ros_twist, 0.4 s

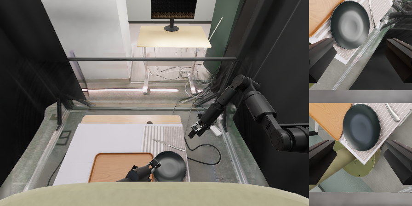R 519 -210 255, -29 45 -85, 44 -72 -53, 66. L 338 7 254, 45 -41 -80, 59 -53 61, 67. Base. Camera 120 0 949, 67 0 -74, 0 -100 0

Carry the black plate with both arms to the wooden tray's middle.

right_twist: {linear: {x: 0.002, y: 0.000, z: -0.057}, angular: {x: 0.00, y: 0.00, z: 0.00}}
right_gripper: {position: 0.065}
left_twist: {linear: {x: 0.000, y: 0.001, z: -0.060}, angular: {x: 0.00, y: 0.00, z: 0.00}}
left_gripper: {position: 0.066}
cmd_vel: {linear: {x: 0.000, y: 0.000}, angular: {z: 0.000}}
